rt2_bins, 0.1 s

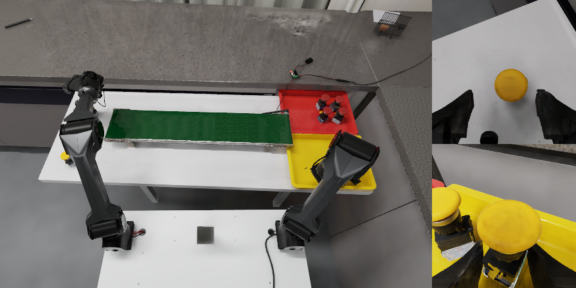R 257 -574 33, 40 -80 -45, -90 -44 0, 41. L 501 494 104, 22 52 -82, 91 -42 -2, 55. Camera -153 -37 896, 50 0 -87, -1 -100 0

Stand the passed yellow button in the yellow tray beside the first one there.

0 128 128 128 128 129 127 224 128 128 128 127 128 127 113
